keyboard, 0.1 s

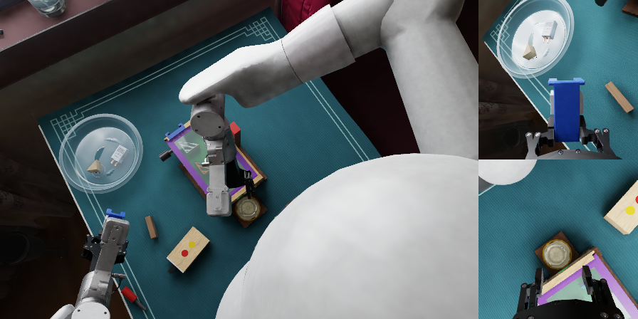R -8 768 125, 19 87 -46, -98 16 -9, 51. L -307 793 25, -21 74 64, 91 39 -16, 30. Camera 916, 0 97 26, 100 0 0

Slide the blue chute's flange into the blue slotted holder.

R> a4 r4 w2 k1 e4 l2 x1 L> d4 r4 w4 i2 e1 j2 x12
